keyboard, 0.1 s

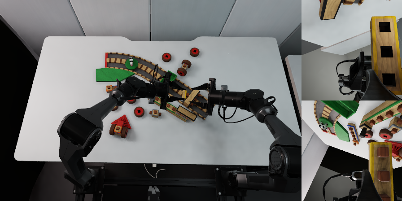R 176 758 322, -78 55 31, -11 36 -93, 48. L 120 737 319, 91 41 -2, 16 -31 94, 31. Camera 954, 0 93 37, 100 0 0

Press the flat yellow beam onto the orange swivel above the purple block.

R> a2 f1 w2 x1 L> r1 x15
